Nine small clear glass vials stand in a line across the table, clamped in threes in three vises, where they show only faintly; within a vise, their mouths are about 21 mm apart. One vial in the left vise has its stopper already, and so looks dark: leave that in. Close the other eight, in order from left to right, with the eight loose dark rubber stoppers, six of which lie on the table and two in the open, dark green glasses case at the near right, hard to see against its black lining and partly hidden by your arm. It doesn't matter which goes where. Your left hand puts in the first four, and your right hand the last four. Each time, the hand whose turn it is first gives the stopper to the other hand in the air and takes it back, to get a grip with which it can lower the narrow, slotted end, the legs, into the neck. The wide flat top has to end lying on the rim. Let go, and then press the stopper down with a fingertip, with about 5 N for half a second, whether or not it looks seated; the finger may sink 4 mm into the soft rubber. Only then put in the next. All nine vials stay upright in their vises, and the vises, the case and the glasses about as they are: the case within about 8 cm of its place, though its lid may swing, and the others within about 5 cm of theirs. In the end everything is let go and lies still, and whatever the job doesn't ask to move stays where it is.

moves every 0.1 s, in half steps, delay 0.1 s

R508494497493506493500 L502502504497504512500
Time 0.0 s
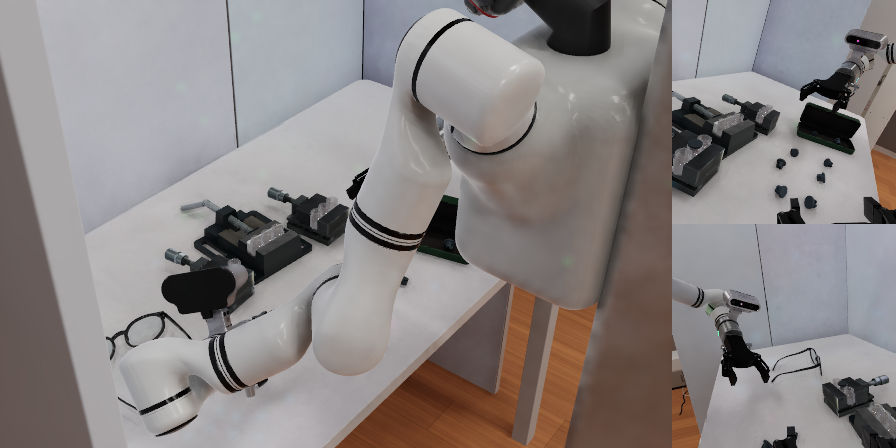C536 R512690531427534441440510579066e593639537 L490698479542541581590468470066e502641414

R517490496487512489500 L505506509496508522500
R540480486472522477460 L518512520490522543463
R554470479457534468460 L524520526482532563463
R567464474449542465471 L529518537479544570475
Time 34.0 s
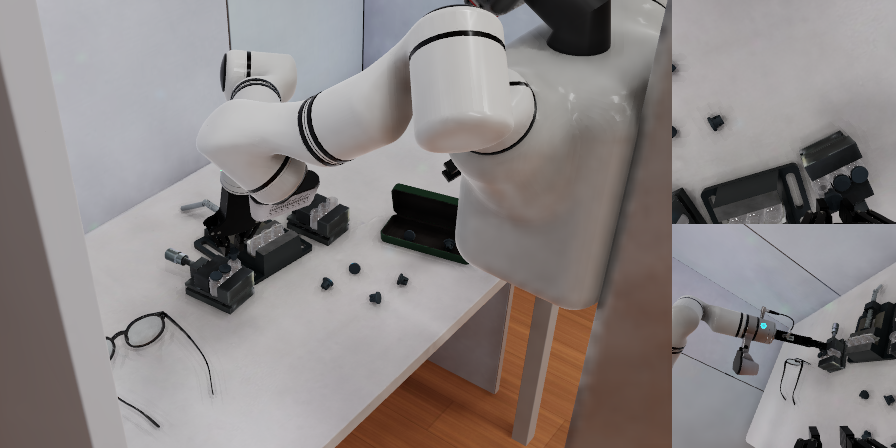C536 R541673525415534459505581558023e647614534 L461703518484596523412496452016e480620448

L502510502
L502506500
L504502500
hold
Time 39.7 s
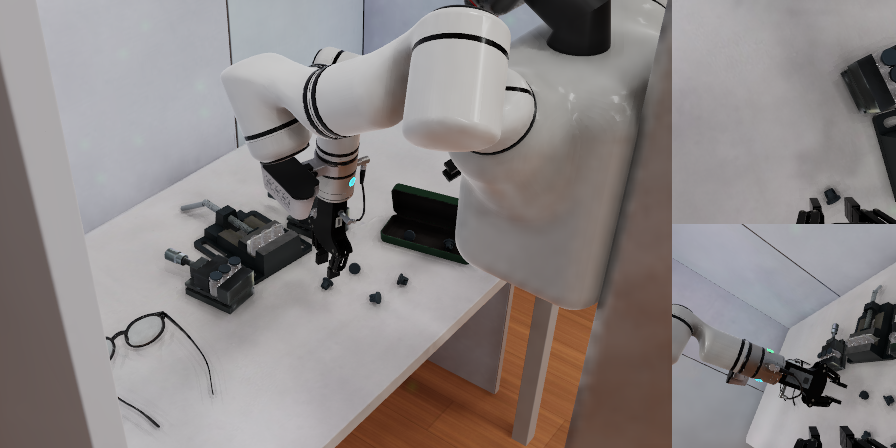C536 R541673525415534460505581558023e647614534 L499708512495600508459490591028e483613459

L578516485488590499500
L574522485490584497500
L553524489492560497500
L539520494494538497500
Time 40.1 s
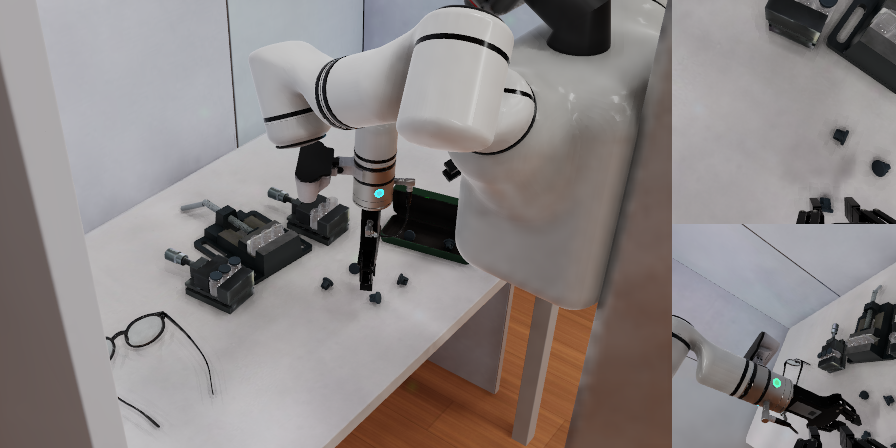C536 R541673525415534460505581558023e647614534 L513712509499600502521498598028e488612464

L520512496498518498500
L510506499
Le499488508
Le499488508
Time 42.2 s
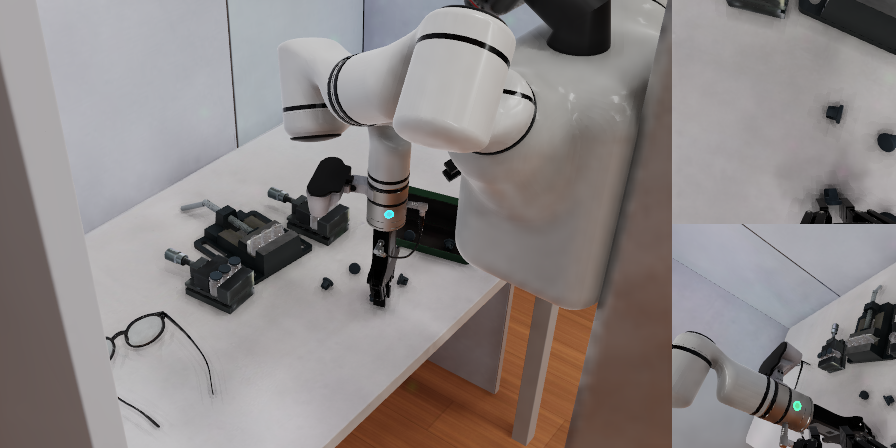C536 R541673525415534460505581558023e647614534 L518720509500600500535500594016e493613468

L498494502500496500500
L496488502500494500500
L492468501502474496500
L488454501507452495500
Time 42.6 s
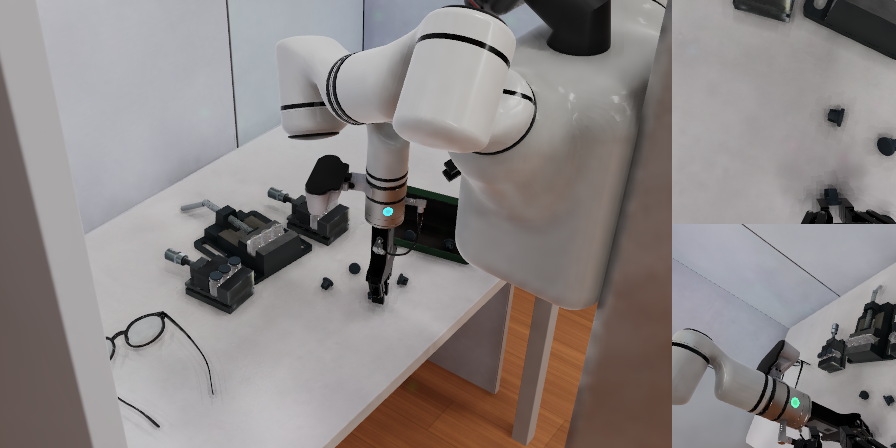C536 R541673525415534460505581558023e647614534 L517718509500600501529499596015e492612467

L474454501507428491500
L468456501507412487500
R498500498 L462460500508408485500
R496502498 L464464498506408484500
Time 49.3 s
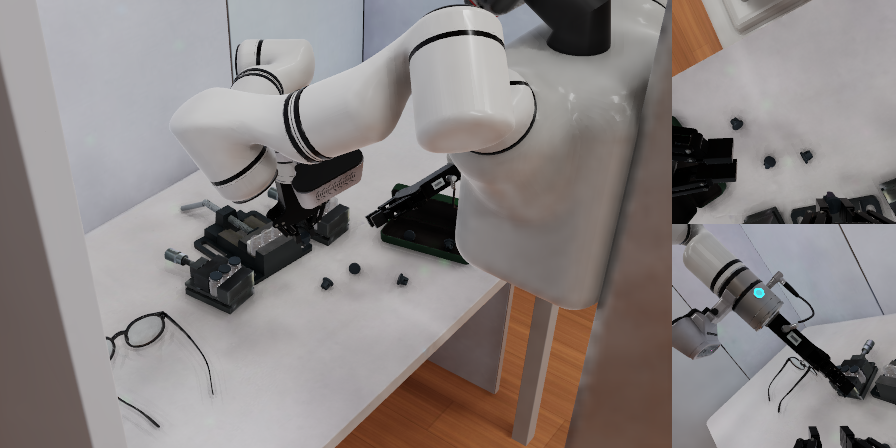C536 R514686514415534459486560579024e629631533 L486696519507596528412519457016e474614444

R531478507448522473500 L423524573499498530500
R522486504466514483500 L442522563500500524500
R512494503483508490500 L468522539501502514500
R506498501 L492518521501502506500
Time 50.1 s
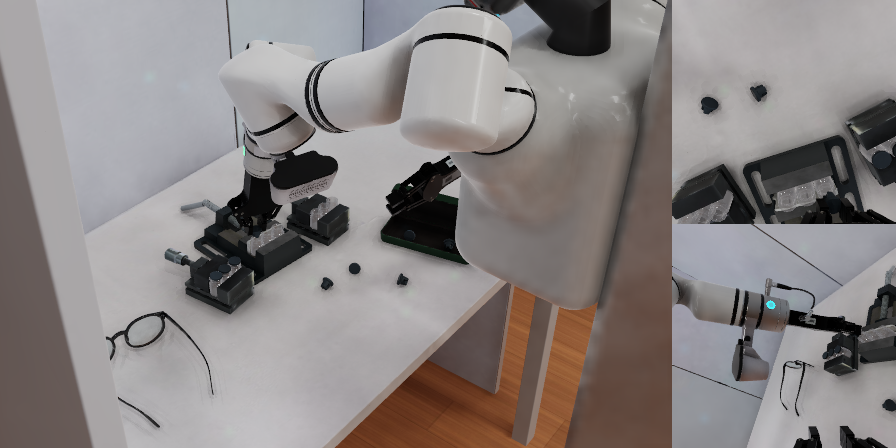C536 R520682515415535460509584554024e635625537 L469704533486595527410500455016e483612460

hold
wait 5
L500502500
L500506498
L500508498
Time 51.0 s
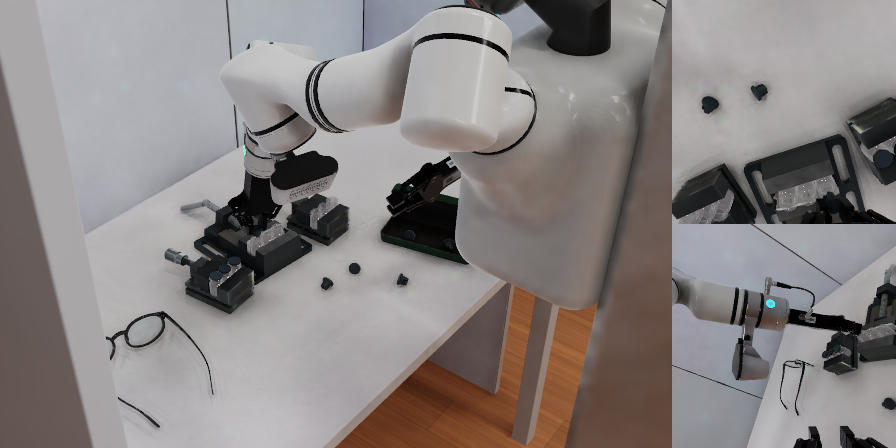C536 R520682515415535460509584553024e635625538 L469704533486595527410499456016e484612460

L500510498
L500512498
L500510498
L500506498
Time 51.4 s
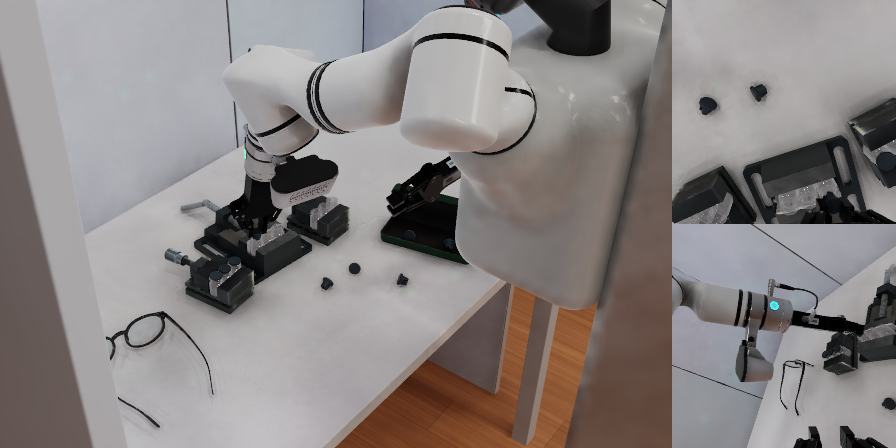C536 R520682515415535460509584553024e635625538 L469706534486595527410499456016e484612460

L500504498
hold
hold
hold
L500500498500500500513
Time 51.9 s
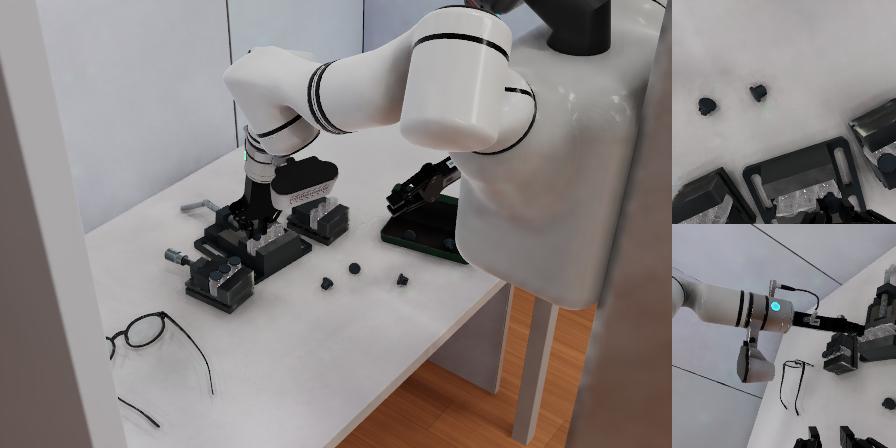C536 R520682515415535460509584553024e635625538 L469706533486595527410499456016e484612460

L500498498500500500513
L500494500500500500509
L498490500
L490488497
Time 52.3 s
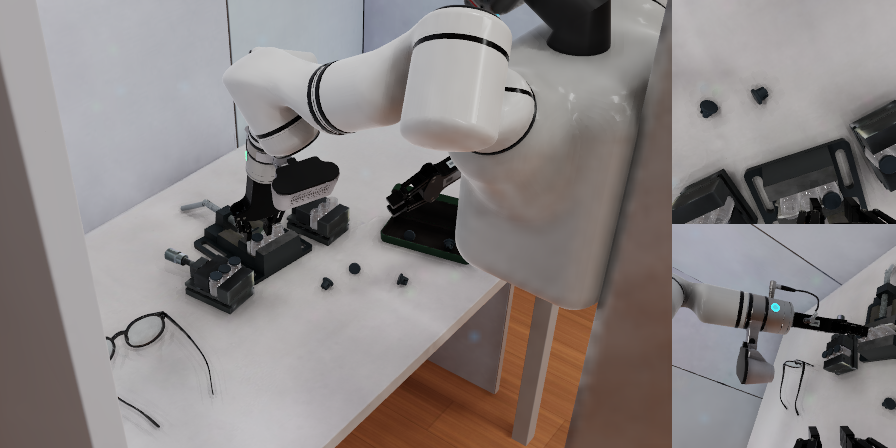C536 R520682515415535460509584553024e635625538 L470706533486595527410500456028e484612460

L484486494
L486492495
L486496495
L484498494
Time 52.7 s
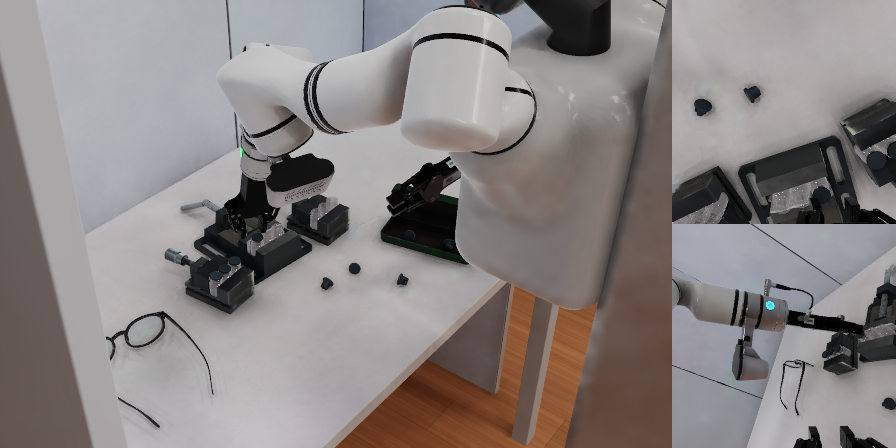C536 R520682515415535460509584553024e635625538 L468704532486595527410499456028e483612459

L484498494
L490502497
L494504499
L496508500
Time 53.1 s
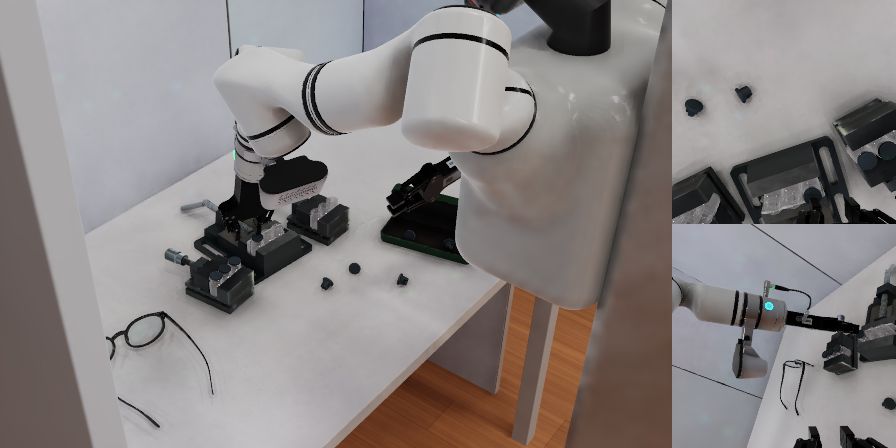C536 R520682515415535460509584553024e635625538 L465705531486595527410499456028e482612458

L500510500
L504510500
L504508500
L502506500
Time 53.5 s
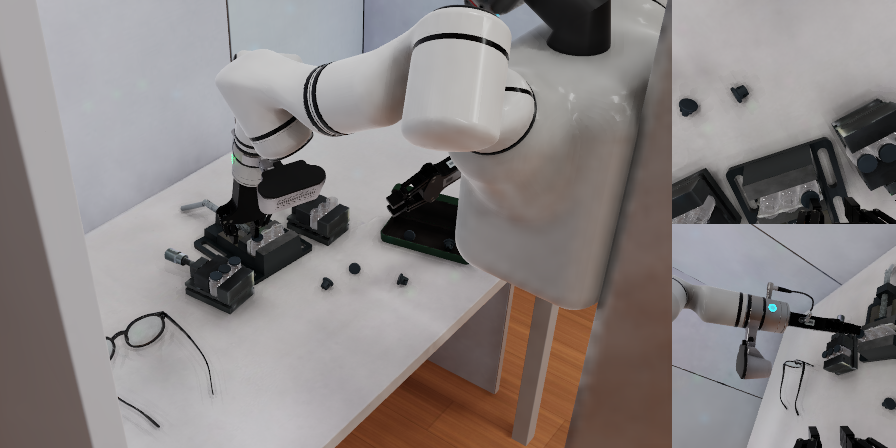C536 R520682515415535460509584553024e635625538 L465706531486595527410499456028e483612459

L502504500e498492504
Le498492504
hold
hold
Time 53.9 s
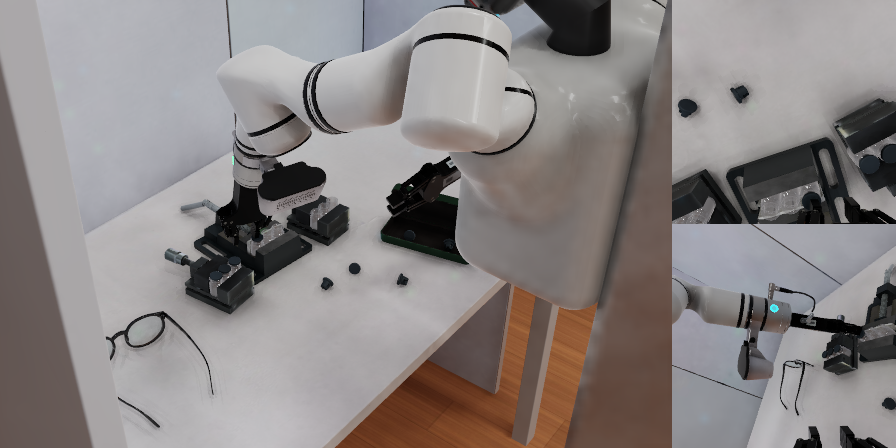C536 R520682515415535460509584553024e635625538 L465707531486595527410499456028e482612459

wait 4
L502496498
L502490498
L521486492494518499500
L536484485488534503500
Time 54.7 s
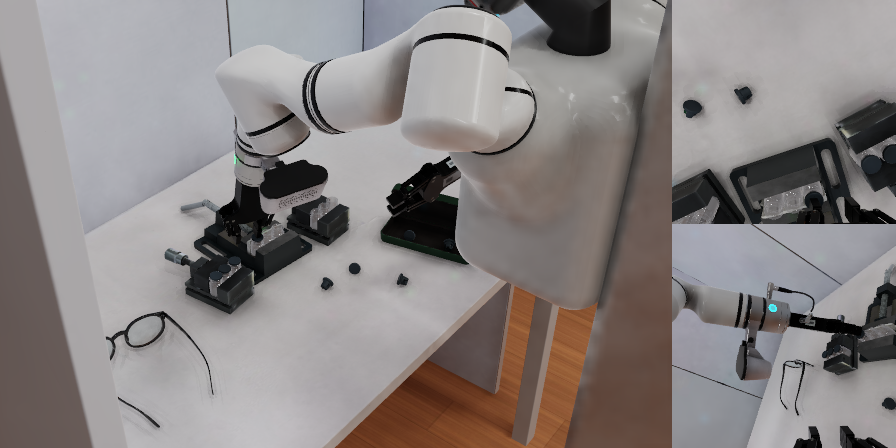C536 R520682515415535460509584553024e635625538 L467706531487595527409499459028e482611459

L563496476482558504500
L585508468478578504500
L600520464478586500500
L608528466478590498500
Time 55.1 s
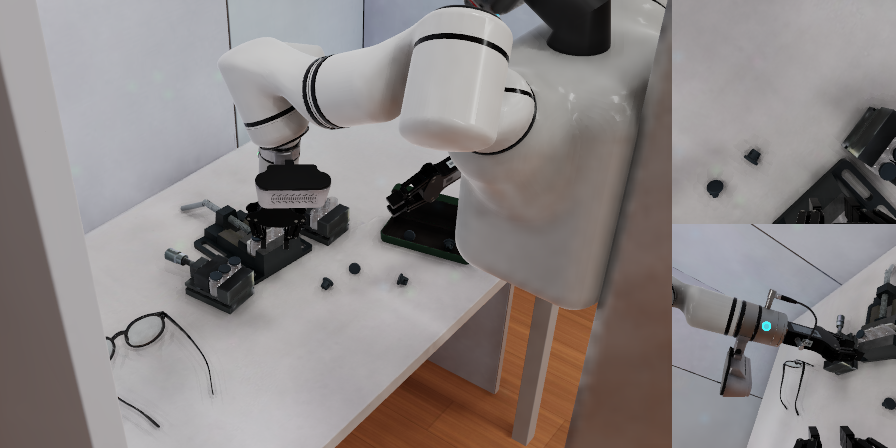C536 R520682515415535460509584553024e635625538 L480707525494598517400493506028e483610461

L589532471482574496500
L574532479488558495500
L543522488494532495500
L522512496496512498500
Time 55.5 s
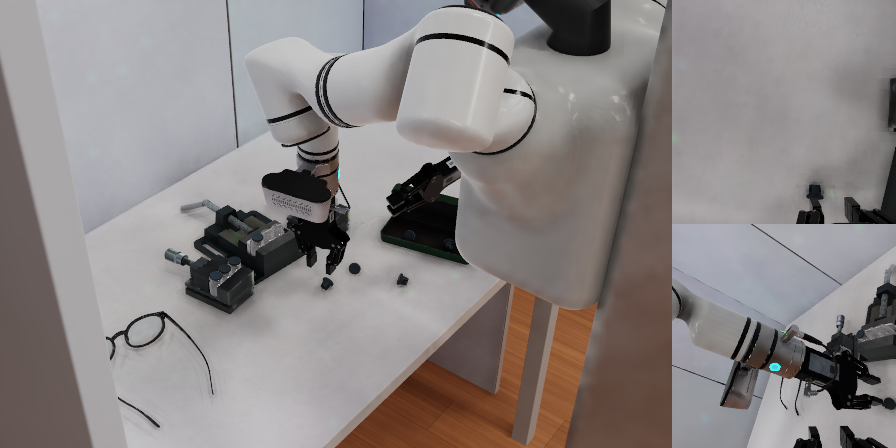C536 R520682515415535460509584553024e635625538 L496713519503600507416499554028e488612465

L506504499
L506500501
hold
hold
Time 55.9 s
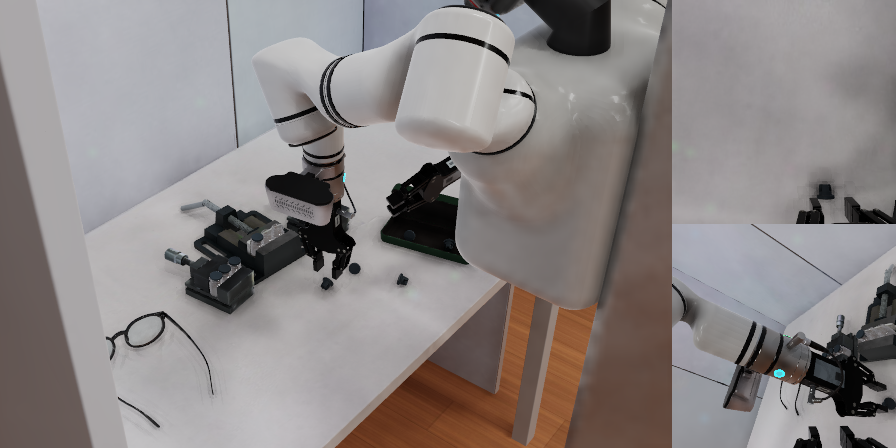C536 R520682515415535460509584553024e635625538 L498714519503600506418500557028e490612466

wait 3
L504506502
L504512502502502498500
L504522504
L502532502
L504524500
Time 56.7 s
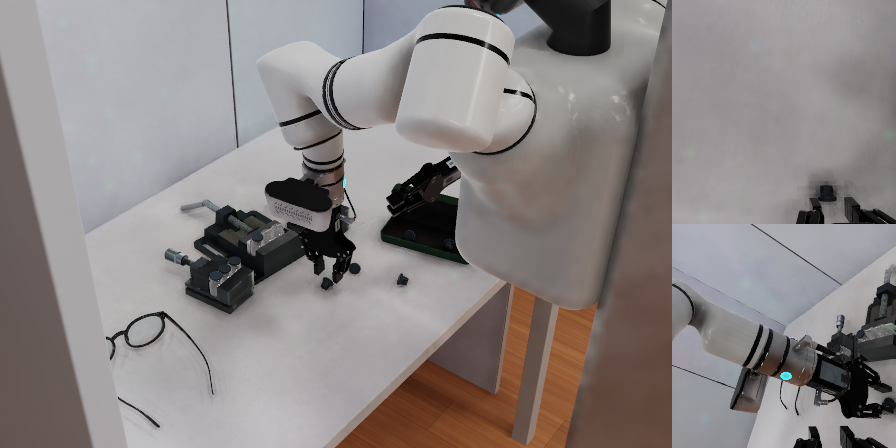C536 R520682515415535460509584553024e635625538 L498717519504600506418499558028e492614466

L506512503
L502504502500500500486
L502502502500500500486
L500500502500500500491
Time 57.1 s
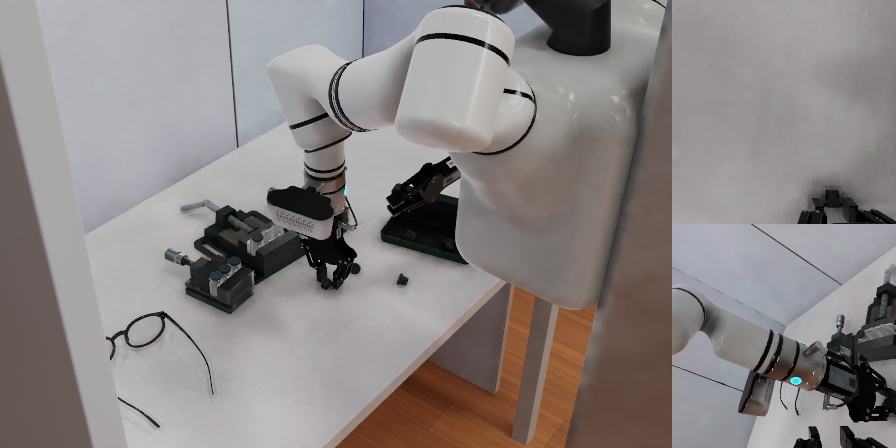C536 R520682515415535460509584553024e635625538 L498720520504600506419500558020e494615467

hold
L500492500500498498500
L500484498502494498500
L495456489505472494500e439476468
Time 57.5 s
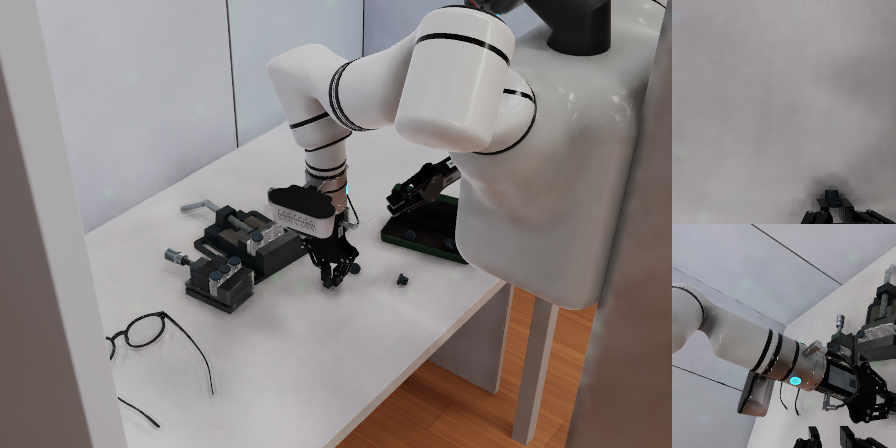C536 R520682515415535460509584553024e635625538 L500719520505600507418500557015e492614466

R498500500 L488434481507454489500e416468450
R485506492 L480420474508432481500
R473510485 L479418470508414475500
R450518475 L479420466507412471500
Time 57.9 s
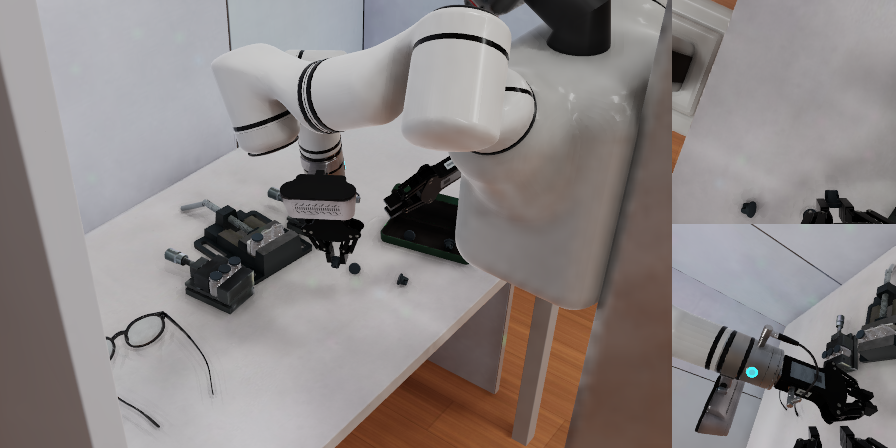C536 R518682514415535460509584553024e633626538 L501705517513598516402510519015e479610455

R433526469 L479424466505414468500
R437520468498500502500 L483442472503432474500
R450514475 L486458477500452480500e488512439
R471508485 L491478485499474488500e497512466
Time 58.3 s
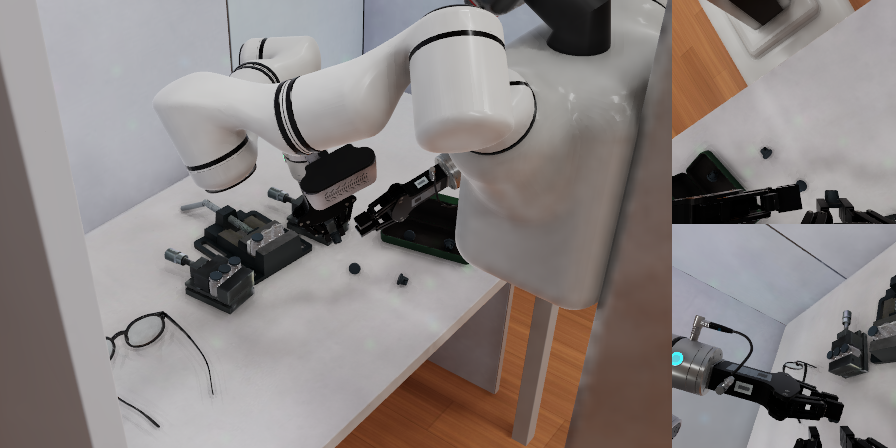C536 R507687509415535460509584553024e625632538 L500690512522593529411531466015e469609438

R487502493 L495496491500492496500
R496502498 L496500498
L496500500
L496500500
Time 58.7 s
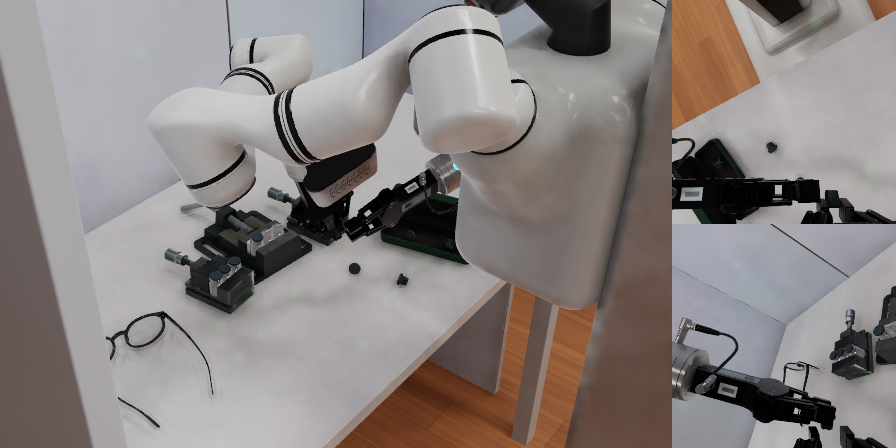C536 R505688508415534460509585552024e622633537 L499689510523593530415534460015e469611434

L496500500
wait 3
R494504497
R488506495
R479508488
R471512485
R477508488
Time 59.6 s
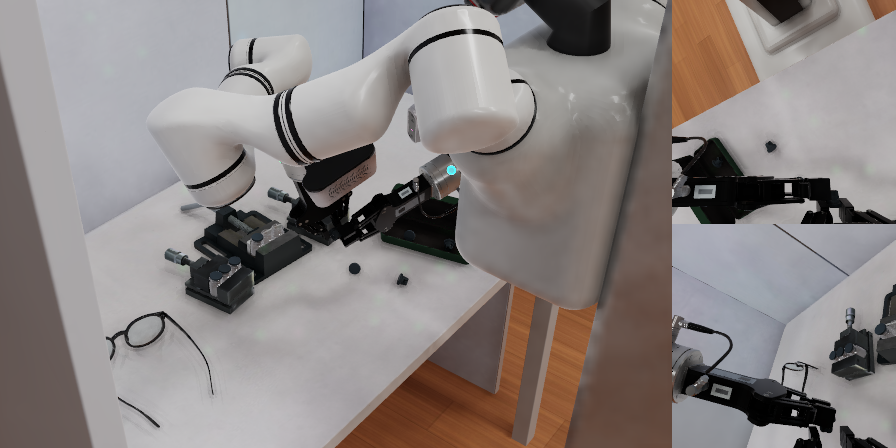C536 R502690507415534460510585552024e620635537 L499689510523593530415534460015e469611434

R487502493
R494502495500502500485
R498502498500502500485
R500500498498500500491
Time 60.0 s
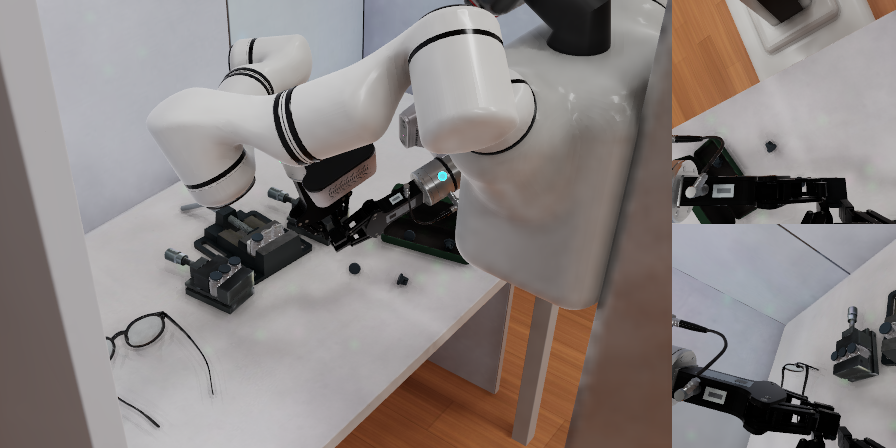C536 R499691505415534460510585552014e617636536 L499689510523593530415534460015e469611434

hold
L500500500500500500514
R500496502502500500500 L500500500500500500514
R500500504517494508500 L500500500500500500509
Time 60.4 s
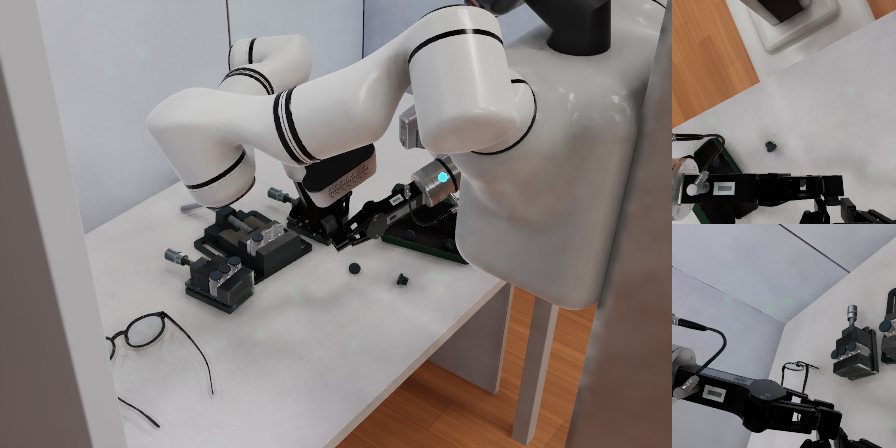C536 R499691505415534460510585552009e617636536 L499689510523593530415534460023e469611434

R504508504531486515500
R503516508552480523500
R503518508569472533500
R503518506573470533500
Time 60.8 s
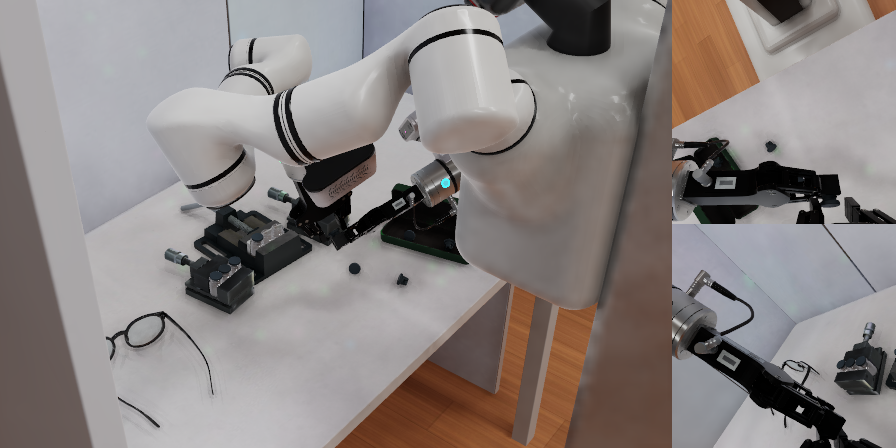C536 R500692507415534460490563577009e617638533 L499689510523593530415534460028e469611434

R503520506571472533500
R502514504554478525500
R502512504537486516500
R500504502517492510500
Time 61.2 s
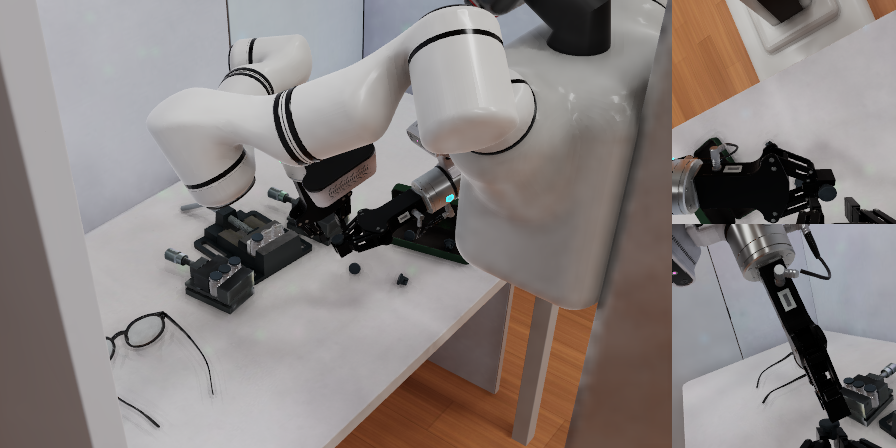C536 R500696508415535460464518592009e615640528 L499689510523593530415534460028e469611434

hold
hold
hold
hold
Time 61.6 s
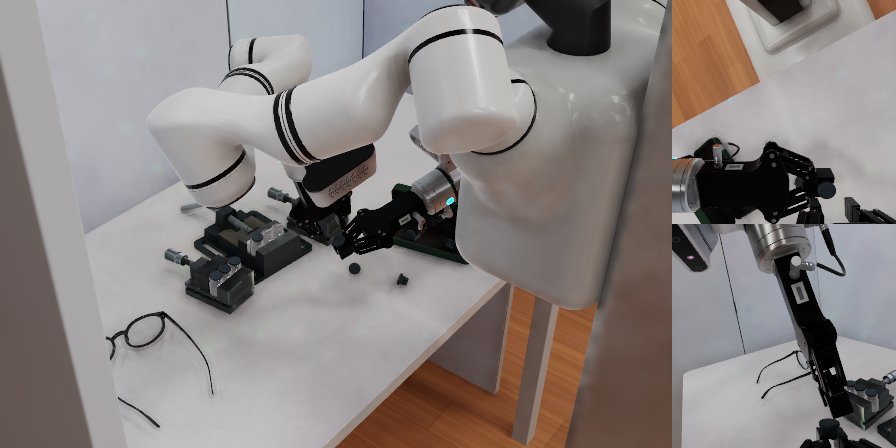C536 R500696508415534460462513592009e615640528 L499689510523593530415534460028e469611434

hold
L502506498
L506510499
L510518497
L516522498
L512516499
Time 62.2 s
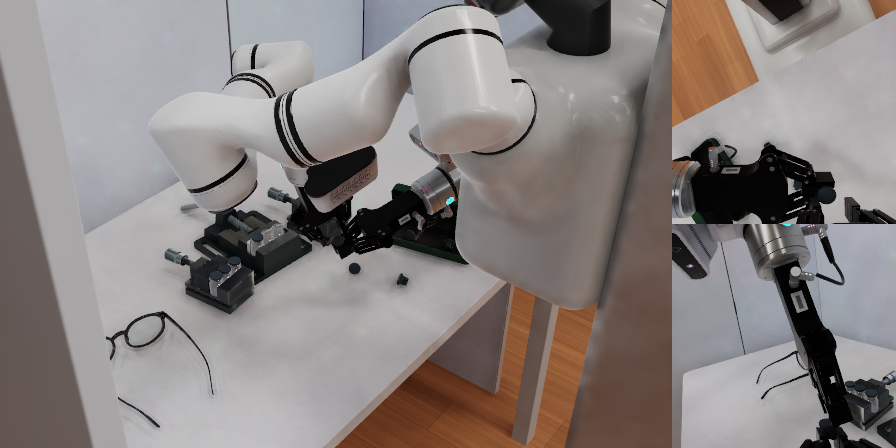C536 R500696508415534460462513592009e615640528 L500691510522593531415534460028e469612434

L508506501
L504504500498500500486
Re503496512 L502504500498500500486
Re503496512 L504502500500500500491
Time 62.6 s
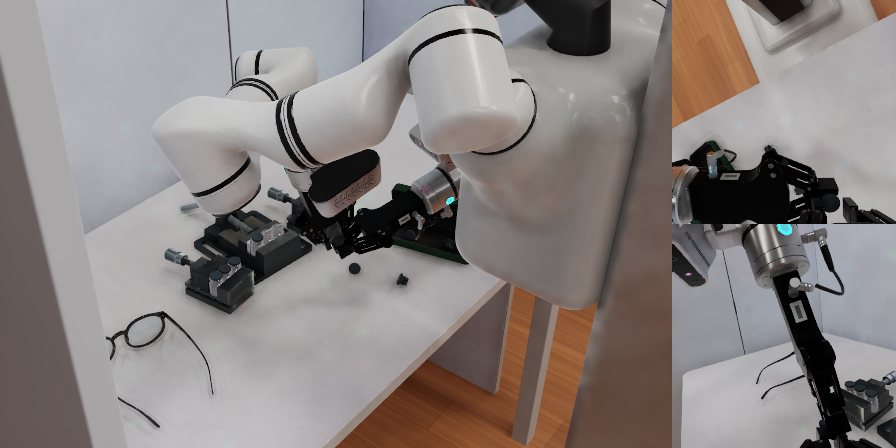C536 R500696508415534460462513592009e615640528 L501692510523593530415534459020e470613434

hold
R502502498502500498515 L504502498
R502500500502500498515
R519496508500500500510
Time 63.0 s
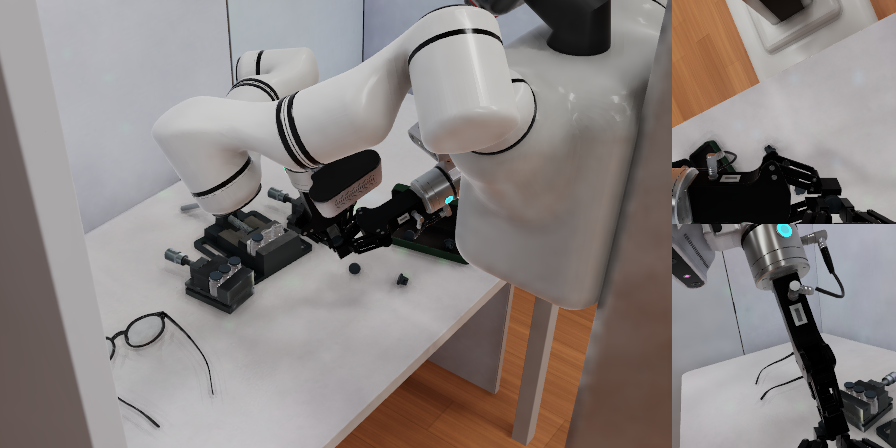C536 R500696508415535460462513592018e616640529 L501692510522593530415534459016e470613434

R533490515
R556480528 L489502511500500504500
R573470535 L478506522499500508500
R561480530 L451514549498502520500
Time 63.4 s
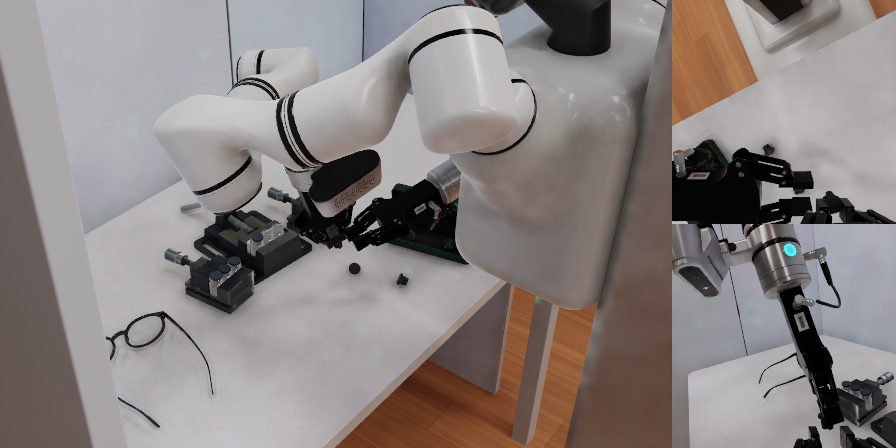C536 R508692512415534460462513592024e621637530 L499693511521593530415532459016e471612437

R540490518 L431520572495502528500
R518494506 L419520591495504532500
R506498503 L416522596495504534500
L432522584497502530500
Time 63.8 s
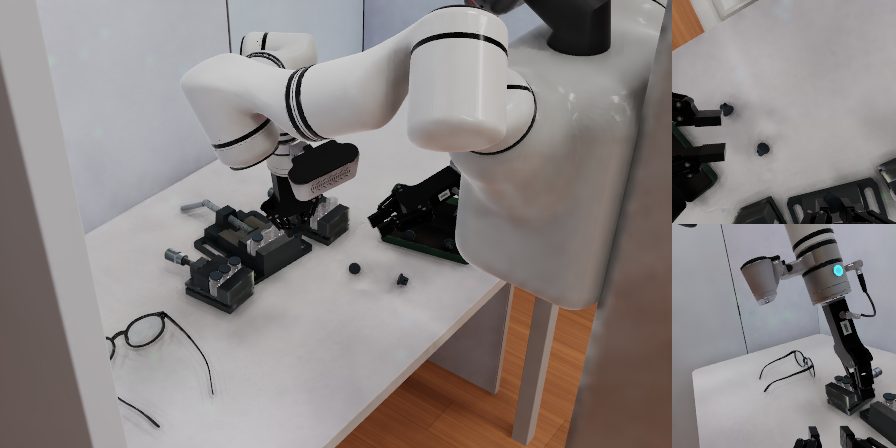C536 R515690515415534460462513592024e628634531 L483698525502597526410513458016e476609452

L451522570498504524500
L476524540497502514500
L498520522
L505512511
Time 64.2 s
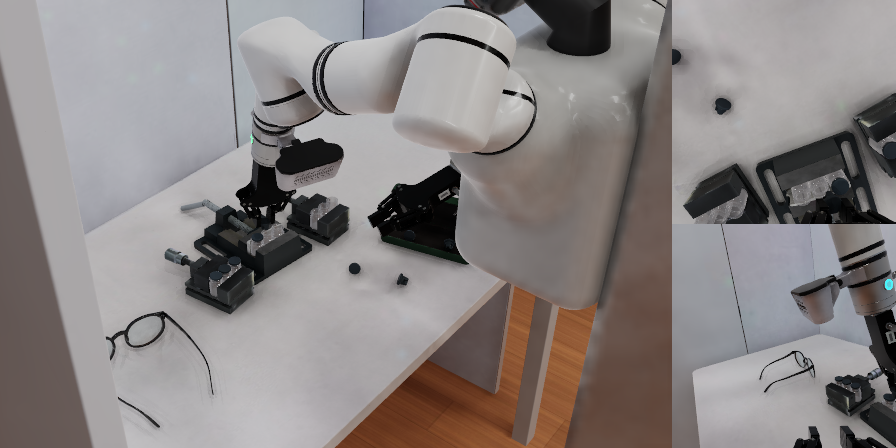C536 R515690515415534460462513592024e628634531 L473703536488596523409499459016e487607466

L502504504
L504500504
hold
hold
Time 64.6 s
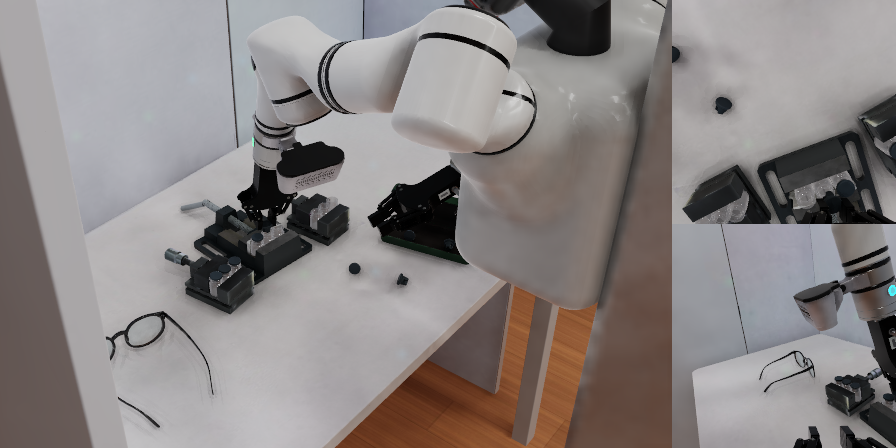C536 R515690515415534460462513592024e628634531 L473704537488596523409499459016e489607468

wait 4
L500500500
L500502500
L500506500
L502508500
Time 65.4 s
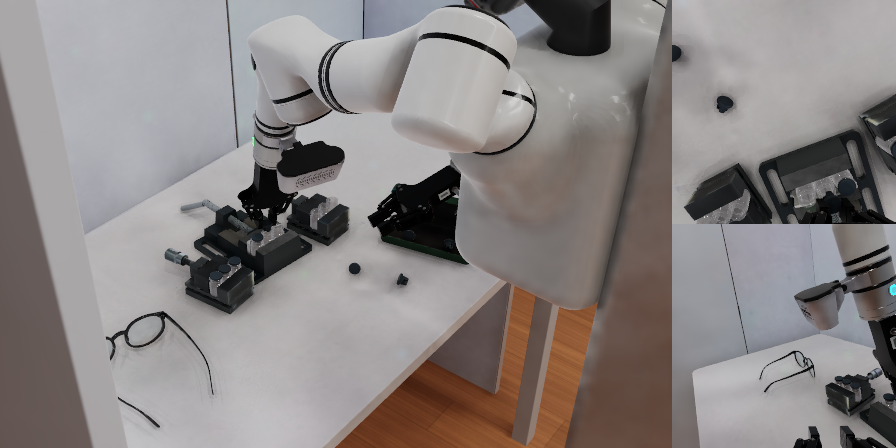C536 R515690515415534460462513592024e628633531 L473704537488596524409499459016e489607468

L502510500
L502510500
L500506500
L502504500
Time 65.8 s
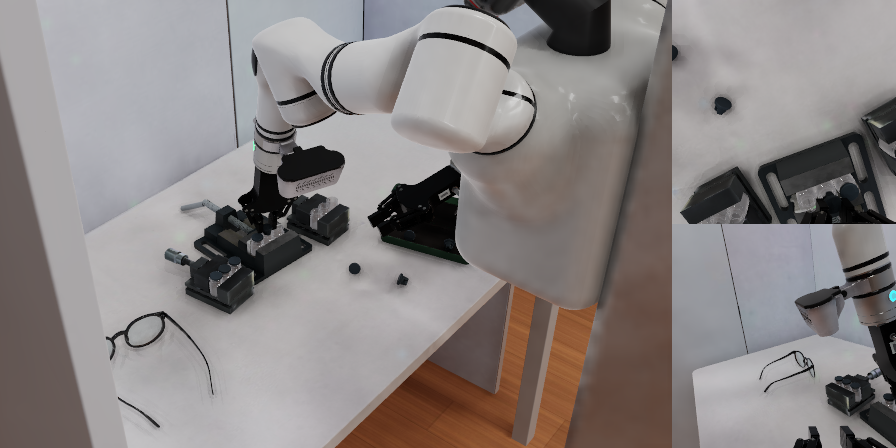C536 R515690515415534460462513592024e628633531 L473706537488596524409499459016e491608469

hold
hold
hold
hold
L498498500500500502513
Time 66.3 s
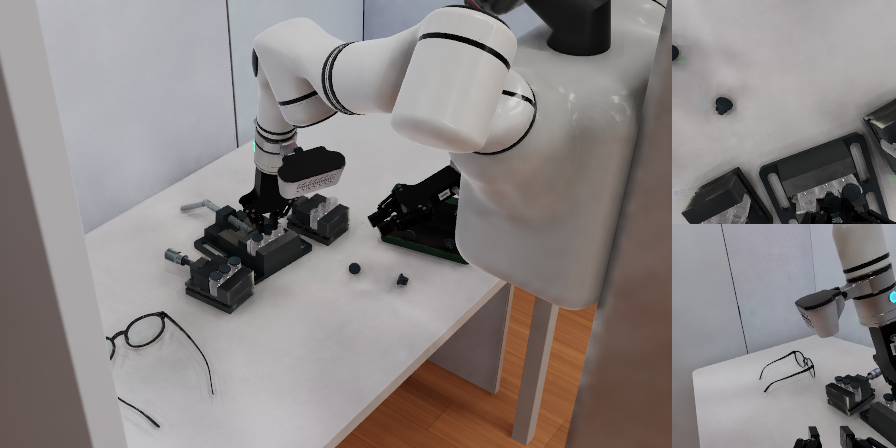C536 R515690515415534460462513592024e628633531 L473706537488596524409499459016e491608469

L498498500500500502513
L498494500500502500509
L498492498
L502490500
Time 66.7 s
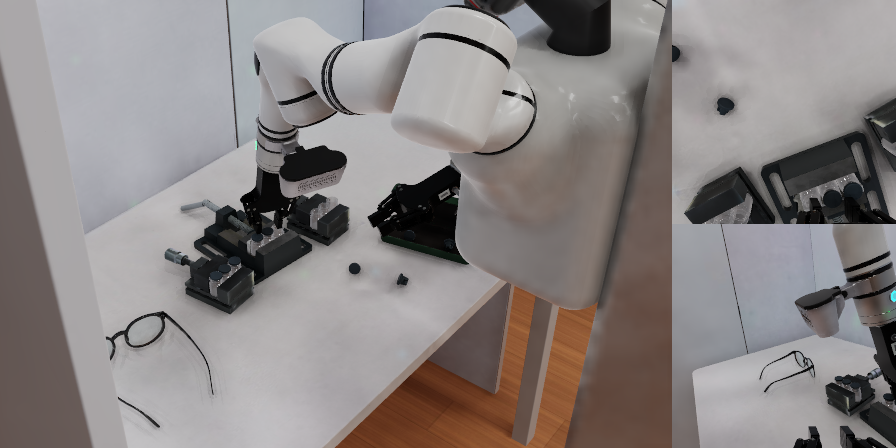C536 R515690515415534460462513592024e628633531 L474706537488596524408499460028e491608469

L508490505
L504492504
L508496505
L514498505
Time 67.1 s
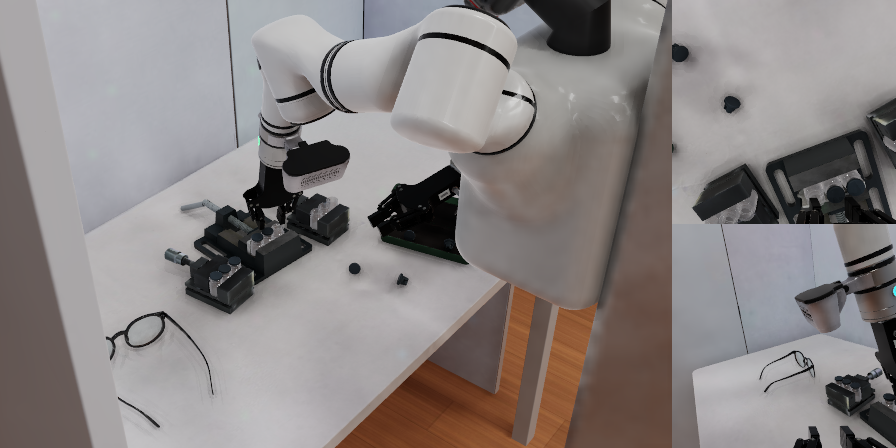C536 R515690515415534460462513592024e628633531 L475704538488596524409499459028e490607469

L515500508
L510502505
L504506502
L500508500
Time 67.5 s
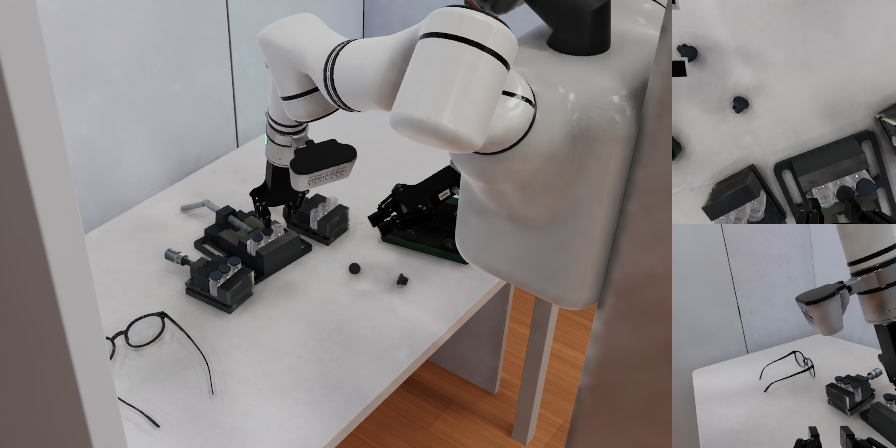C536 R515690515415534460462513592024e628633531 L477705539488596524409499459028e492608470

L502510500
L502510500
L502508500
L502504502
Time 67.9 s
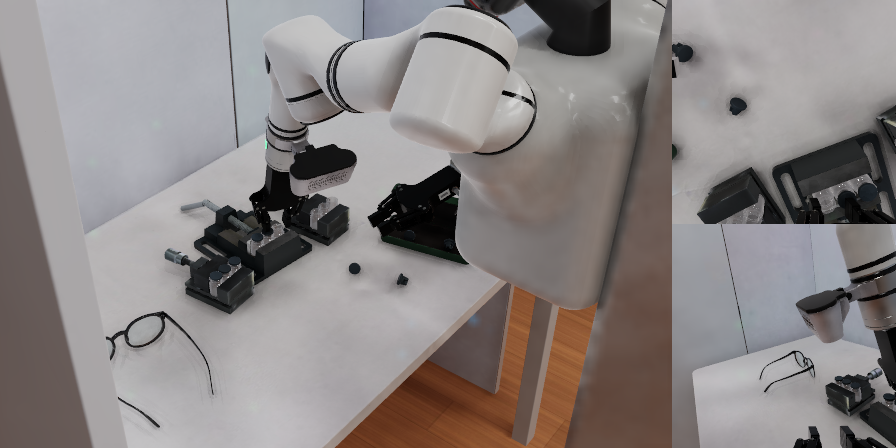C536 R515690515415534460462513592024e628633531 L477707539488596524409498459028e493608470

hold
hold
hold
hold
